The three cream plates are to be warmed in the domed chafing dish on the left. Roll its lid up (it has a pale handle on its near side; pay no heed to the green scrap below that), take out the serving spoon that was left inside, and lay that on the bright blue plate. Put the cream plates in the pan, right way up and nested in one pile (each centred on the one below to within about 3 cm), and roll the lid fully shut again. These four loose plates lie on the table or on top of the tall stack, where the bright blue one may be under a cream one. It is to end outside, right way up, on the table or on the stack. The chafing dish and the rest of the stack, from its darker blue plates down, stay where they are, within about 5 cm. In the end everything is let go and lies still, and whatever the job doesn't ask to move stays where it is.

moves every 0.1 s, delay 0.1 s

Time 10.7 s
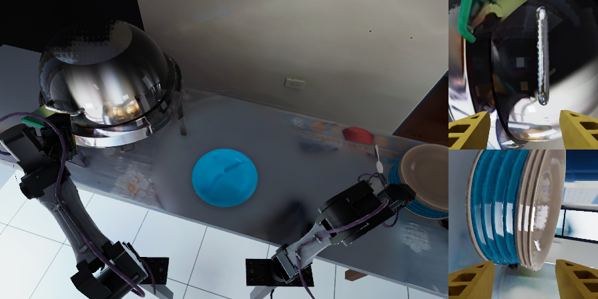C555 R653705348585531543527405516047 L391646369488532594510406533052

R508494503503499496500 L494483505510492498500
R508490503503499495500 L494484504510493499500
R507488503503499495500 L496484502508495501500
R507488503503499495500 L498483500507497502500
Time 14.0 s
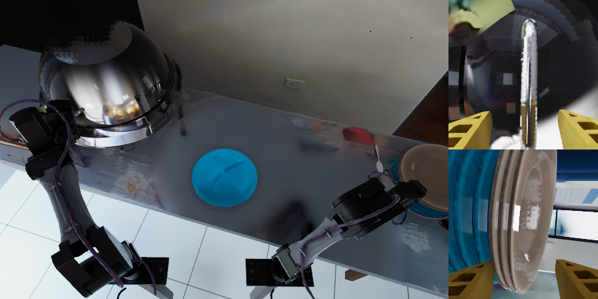C555 R665704352586524544521403512047 L388646382482531594508406532052

R505508505499499503500 L496498500498498501478
R503510504498499503500 L498495499499498501478
R501510502498499503500 L499496498499499500467
R500510502498500503500 L499496498499499500477
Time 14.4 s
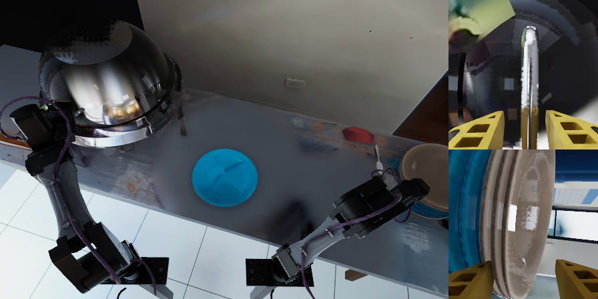C555 R666703353586524545521403512047 L387646383481531593508406533019

R500510501498500503460 L499496498499499500488
R500510502498500503460 L499499498
R501505502499500502473 L499495497
R503496503501500499494 L499490496
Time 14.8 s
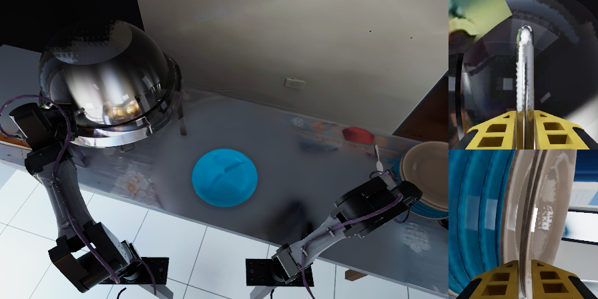C555 R666707353585529544525404515006 L387646383481532593509407534010

R502496502501500499495 L499480498
R501497501501500499495 L500469500
R492495497 L502456506503499500500
R484493492 L503443512506499501500
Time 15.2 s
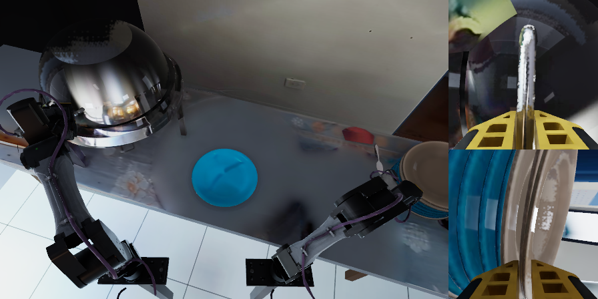C555 R666707353585529544525404515006 L387645383482540590509410542010

R484494493 L503448510509499500500
R477491488 L504443516512498500500
R472487486 L506437523515498499500
R474487487 L504438522516498499500
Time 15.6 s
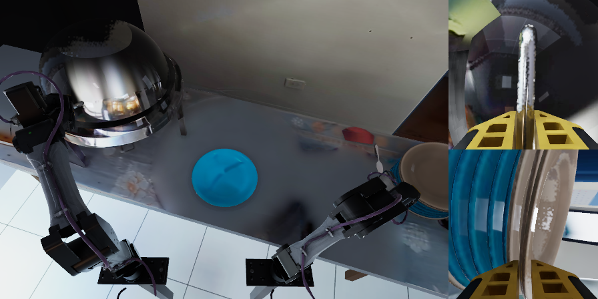C555 R662707351585529544525404515006 L388639386481547586511414550010

R482487491 L505435529519498498500
R490488496502500498495 L507434535520498498500
R492489497502500498495 L506436533521498498500
R492489496502500498514 L508437539521499497504
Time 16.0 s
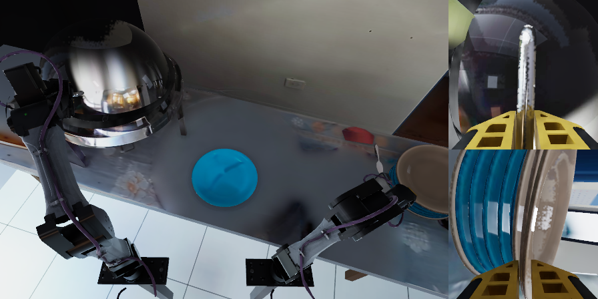C555 R660707350585530544526405516006 L390632391479548585512415551011

R492490497502500498514 L509439544521499497490
R494490498502500498512 L508443541521500497490
R496496499502500499512 L509445547523500497490
R497501499501500500512 L511448553523500496490
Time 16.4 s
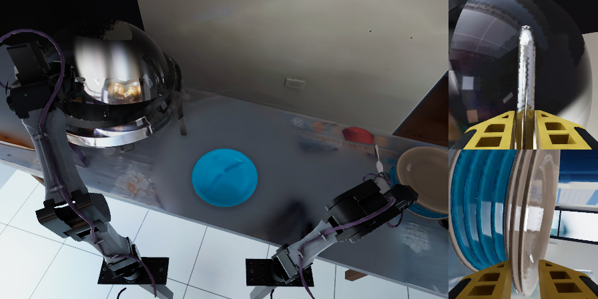C555 R658704349585527544523404514023 L391625397478549584512416552012

R498503500501500500507 L510451550523501496490
R499502501501500500517 L511454555525501495490
R500501501501500500516 L511461556524501493490
R500502501501500501509 L510465552523501493490
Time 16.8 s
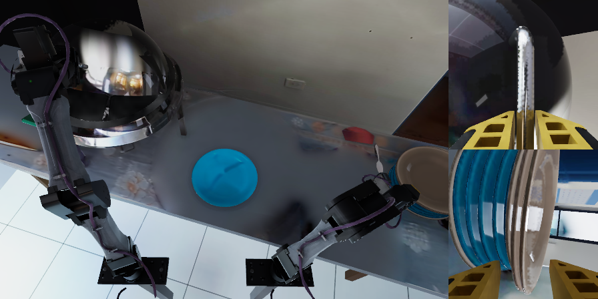C555 R658704349585527544523404514045 L394618407478542588513412546013

R500503501 L510469554524501492490
R501503501 L510474554525500491490
R506505504 L511475559526500490490
R512506507 L511478560526501490490
